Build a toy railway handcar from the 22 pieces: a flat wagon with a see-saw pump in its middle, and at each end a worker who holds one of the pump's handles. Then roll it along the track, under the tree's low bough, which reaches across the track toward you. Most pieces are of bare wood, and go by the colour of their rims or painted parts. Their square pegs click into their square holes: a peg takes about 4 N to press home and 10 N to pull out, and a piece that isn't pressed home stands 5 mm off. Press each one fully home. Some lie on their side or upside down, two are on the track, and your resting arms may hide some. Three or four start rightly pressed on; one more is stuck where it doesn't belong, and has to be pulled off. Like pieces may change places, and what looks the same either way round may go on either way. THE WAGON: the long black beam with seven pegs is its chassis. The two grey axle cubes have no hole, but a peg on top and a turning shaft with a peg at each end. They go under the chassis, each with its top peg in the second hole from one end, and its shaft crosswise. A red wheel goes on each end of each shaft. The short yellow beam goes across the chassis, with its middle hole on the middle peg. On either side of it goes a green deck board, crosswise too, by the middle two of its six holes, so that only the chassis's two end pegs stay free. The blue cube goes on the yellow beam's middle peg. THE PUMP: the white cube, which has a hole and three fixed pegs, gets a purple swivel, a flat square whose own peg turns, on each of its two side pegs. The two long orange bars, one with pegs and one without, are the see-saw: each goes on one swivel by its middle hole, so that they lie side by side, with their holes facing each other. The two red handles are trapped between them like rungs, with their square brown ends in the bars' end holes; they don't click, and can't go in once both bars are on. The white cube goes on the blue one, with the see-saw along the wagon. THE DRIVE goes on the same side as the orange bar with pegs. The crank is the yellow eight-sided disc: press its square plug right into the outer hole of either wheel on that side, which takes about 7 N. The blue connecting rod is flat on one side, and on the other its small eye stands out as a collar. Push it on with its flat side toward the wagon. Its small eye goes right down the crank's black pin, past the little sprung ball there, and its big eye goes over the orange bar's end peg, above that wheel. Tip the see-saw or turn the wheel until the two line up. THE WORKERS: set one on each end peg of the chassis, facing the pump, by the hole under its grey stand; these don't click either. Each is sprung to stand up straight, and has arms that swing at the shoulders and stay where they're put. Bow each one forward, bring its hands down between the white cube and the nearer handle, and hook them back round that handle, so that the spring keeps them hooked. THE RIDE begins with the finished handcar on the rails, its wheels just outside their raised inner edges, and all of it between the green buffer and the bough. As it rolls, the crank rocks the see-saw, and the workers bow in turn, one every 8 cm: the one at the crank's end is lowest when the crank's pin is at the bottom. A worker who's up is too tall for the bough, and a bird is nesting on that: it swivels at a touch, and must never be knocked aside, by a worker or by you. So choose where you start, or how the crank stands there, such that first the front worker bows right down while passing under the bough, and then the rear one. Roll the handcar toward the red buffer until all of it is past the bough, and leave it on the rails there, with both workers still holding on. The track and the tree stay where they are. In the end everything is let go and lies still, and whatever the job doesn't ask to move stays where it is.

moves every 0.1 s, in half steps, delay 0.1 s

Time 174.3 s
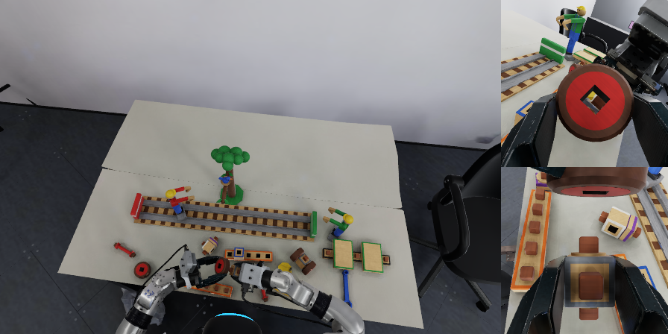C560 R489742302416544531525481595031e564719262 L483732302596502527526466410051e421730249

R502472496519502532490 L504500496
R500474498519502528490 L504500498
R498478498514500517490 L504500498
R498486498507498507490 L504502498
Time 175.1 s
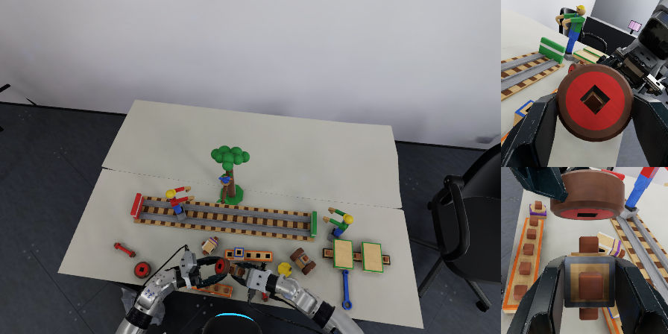C560 R490739302411527537531476592031e565723257 L484732302596502527526466410051e421730249

R498498496
R498498496
R498498496
R498498496
R498498496
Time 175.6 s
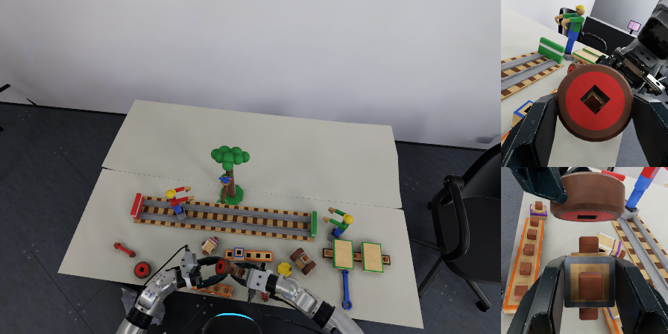C560 R490738302411527536530476592031e565723257 L484732302596502527526466410051e421730249

hold
hold
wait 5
L502502498500500498490
L506506497500498496490
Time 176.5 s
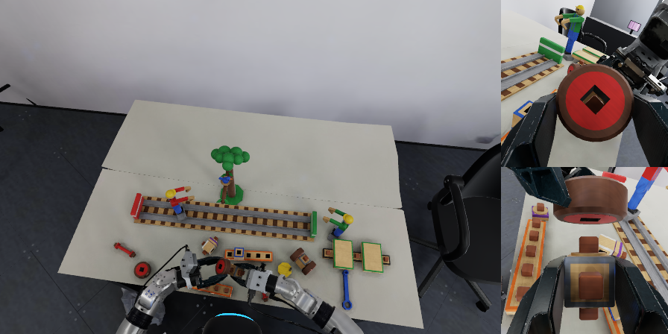C560 R490738301411527536530476592031e565723257 L484732302596502527526466410051e421730249

L508508497
L506510499
L504506500
hold
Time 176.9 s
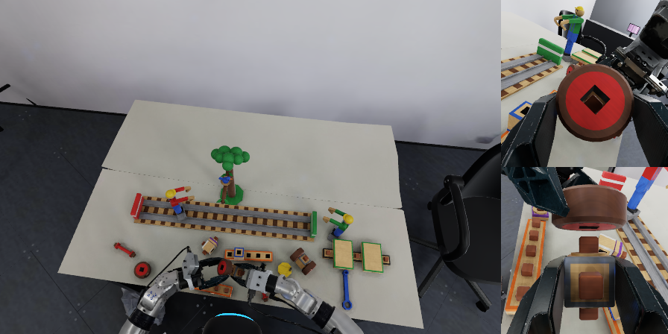C560 R490738301411527536530476592031e565723257 L485733301596500527526465410051e422731249

hold
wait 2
L500502500
L500504502
L500504502
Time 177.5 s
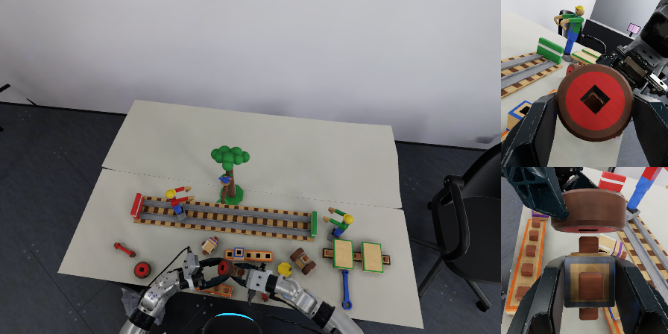C560 R490738301411527536530476592031e565723257 L485734301596500528526465410051e422731249

hold
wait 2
L500502500
L502504500
L504504500
